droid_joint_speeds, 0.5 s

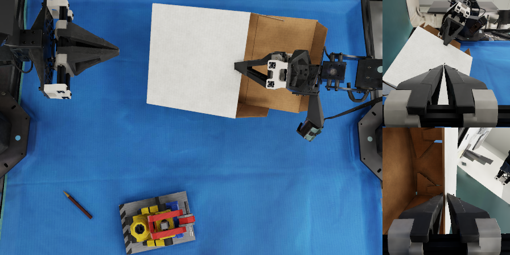R joints -18 -15 55 -20 -19 -105, 113 -83 196, 19 90 -39, -44 43 79, 3. L joints 38 -33 63 -121 41 132, 102 146 280, 5 -99 -9, -100 -5 0, 0. Camera -129 24 789, 20 -2 -98, 1 -100 2

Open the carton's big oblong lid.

[0.22, -0.07, -0.42, -0.28, 0.97, -0.15, 1.00, 0.00, 0.01, 0.00, 0.00, -0.01, 0.01, 1.00]
